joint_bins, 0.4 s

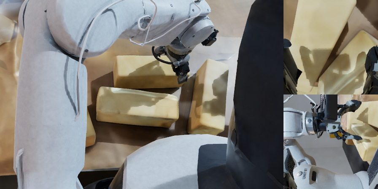R joints -124 16 103 -95 93 -31 59, 409 -257 240, 32 95 -7, 3 -8 -100, 109. L joints -34 -91 35 -80 -36 0 -52, 409 -72 131, 7 -17 -98, -90 -43 2, 97. Camera 11 200 847, 39 -21 -90, -8 -98 20

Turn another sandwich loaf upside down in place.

89 153 152 142 154 112 142 233 130 138 136 131 154 79 133 207
